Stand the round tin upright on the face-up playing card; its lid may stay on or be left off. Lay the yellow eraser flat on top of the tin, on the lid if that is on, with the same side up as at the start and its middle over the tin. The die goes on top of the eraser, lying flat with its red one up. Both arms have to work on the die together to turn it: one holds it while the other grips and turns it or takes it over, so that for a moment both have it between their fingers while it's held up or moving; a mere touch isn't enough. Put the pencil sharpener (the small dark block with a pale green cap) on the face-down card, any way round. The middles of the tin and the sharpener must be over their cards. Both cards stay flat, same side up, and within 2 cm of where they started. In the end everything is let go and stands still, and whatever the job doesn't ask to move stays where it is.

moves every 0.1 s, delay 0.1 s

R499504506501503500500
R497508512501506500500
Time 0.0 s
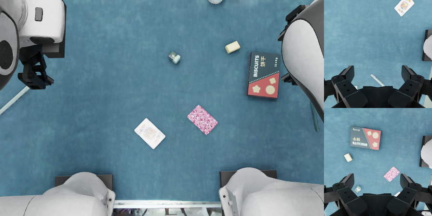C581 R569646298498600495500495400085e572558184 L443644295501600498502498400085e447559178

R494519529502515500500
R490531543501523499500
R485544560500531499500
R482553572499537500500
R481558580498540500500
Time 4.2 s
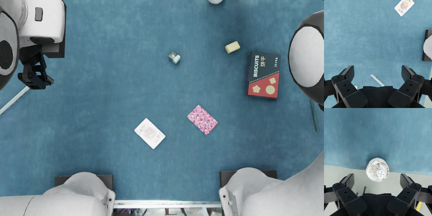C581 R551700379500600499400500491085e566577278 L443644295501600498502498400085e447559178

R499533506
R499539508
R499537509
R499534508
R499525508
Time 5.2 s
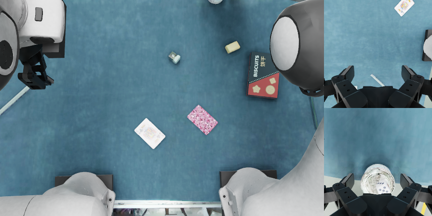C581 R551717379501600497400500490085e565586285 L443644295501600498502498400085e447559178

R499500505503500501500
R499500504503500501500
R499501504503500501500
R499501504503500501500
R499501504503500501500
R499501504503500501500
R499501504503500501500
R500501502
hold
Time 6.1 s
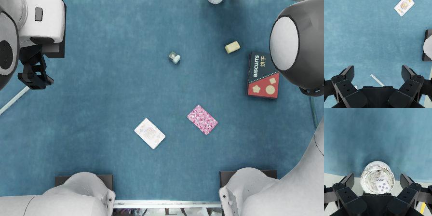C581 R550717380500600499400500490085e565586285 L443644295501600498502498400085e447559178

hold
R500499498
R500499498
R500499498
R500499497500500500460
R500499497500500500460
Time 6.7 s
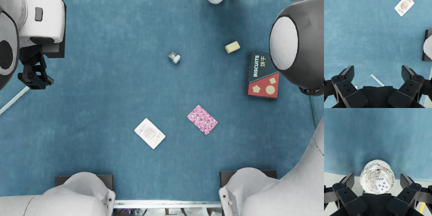C581 R550717381500600500400500490083e565587286 L443644295501600498502498400085e447559178

R500499497500500500460
R500499498500500500460
R500499498500500500460
R500499498500500500460
R500499498500500500460
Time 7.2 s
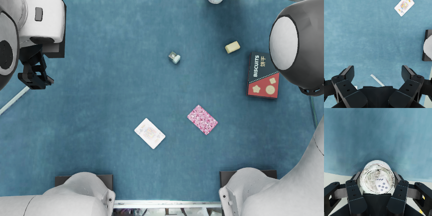C581 R550717381500600500400500490055e565587286 L443644295501600498502498400085e447559178

R500499498500500500460
R500499498
R500499498
R500499498
R500499498
R500499498
R500499498
R500496498
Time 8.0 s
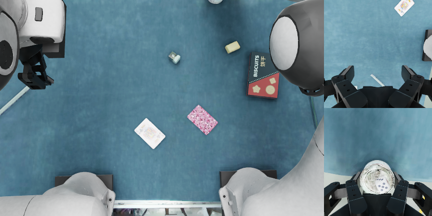C581 R550717381500600500400500490055e565586285 L443644295501600498502498400085e447559178

R500493498
R500484498
R500475499
R498466495500497500490
R496460489499494500490
R489464473498485500490
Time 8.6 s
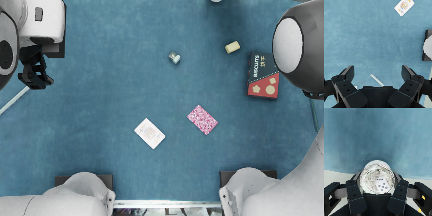C581 R550713381500600501401500490055e565583283 L443644295501600498502498400085e447559178

R483470459498477500490
R477480444498468500490
R473487434498462500490
R472491430499458500490
R472492429500456500490
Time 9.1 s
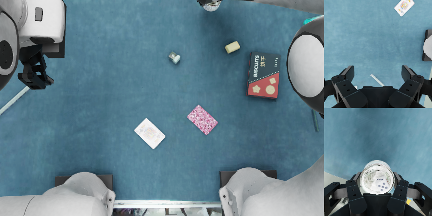C581 R542706365500600499408500460055e565573274 L443644295501600498502498400085e447559178

R473492430501456500490
R475491431501456501490
R475490432501456501490
R476490434502455500490
R476490435502455500490
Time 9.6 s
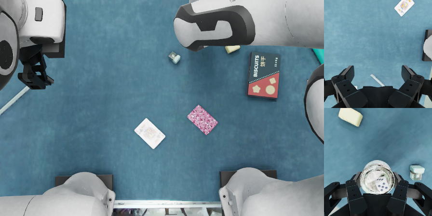C581 R530707339500600498441498419055e563564263 L443644295501600498502498400085e447559178

R476490436502455500490
R475490436502456500490
R476491438502456500490
R475491439502456500490
R474491439502456500490
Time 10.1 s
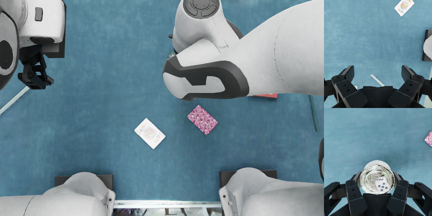C581 R520707313500600498491498400055e561558251 L443644295501600498502498400085e447559178

R473491440502456501490
R471491439502456501490
R470491439502456501490
R470492440502457501490
R470492441502457501490
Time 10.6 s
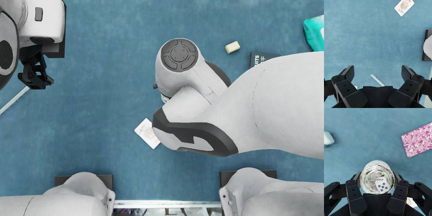C581 R509707288501600498544498410055e557554239 L443644295501600498502498400085e447559178

R469493442502457501490
R472496449502462501490
R474500457502467501490
R481508472501476501490
R486515484500483501490
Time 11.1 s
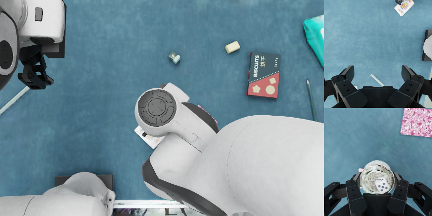C581 R501707266501600500580499440055e554553229 L443644295501600498502498400085e447559178

R489520494500491501490
R489524498498496502490
R489522500497499502490
R487518501496500502490
R485511503497501502490
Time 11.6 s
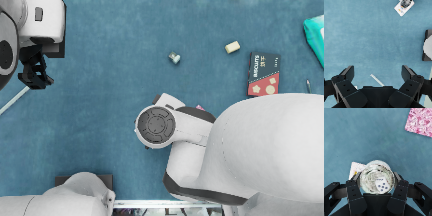C581 R501713262502600502587500450055e553555237 L443644295501600498502498400085e447559178

R484506505
R485503506
R486501506
R487501506
R487501506
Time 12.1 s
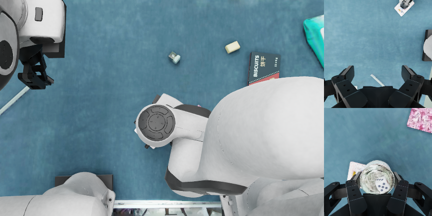C581 R501715262501600500586499450055e551556241 L443644295501600498502498400085e447559178

R487501506
R487501506
R487501506
R489501505
R493502503
R497502501
hold
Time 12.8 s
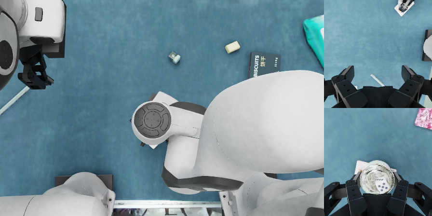C581 R497715263499600500586501450055e551557243 L443644295501600498502498400085e447559178

hold
hold
hold
hold
R501500501500500499530
R501500501500500499530
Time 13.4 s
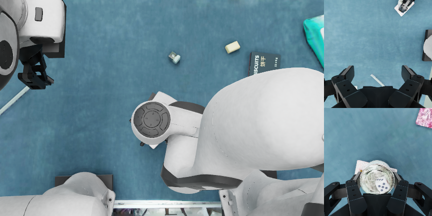C581 R497715263499600500586501450055e550557243 L443644295501600498502498400085e447559178

R501500501500500499530
R502500500500500499522
R502500500500500499514
R503500500500500499506
R503500500
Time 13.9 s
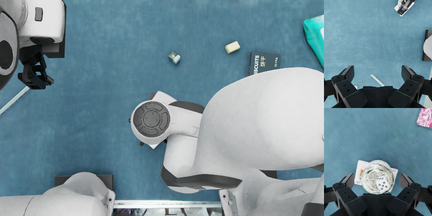C581 R497715263499600500586501450085e550557243 L443644295501600498502498400085e447559178

R503500500
R503500500
R503500500
R502500500
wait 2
R501497500
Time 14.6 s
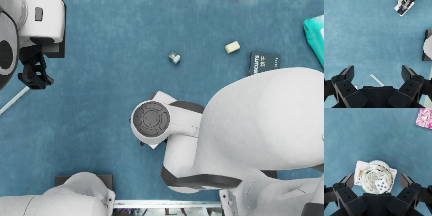C581 R497715263500600500586500450085e551557243 L443644295501600498502498400085e447559178

R501495500
R501486500
R501476501
R504466509501503500500
R511459518503506499500
R520463537504517498500
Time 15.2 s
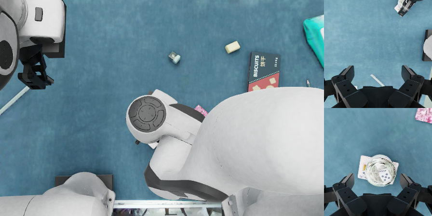C581 R495710263499600496584499446085e552555238 L443644295501600498502498400085e447559178

R526468552505527498500
R530478570504539498500
R531487581501549499500
R530494587500555500500
R528498589499557501500
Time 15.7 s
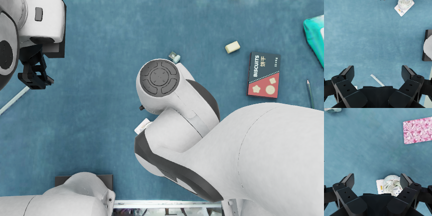C581 R503700284501600502555501416085e556553228 L443644295501600498502498400085e447559178

R523503586498557502500
R519506583497556503500
R513513571497548503500
R509519560497541502500
R503529540497528501500
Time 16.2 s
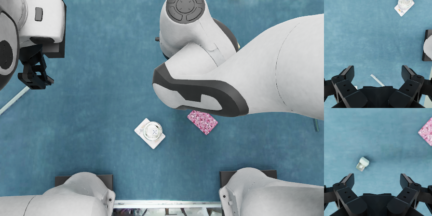C581 R514699315501600502489502401085e561556246 L443644295501600498502498400085e447559178

R499537524497518501500
R494540511498509501500
R492539505499504502500
R491531504
R492523505
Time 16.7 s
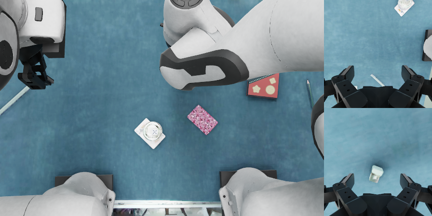C581 R516710322502600499469499405085e562563260 L443644295501600498502498400085e447559178

R493513506
R493506506
R493502506
R494501505
R494501505
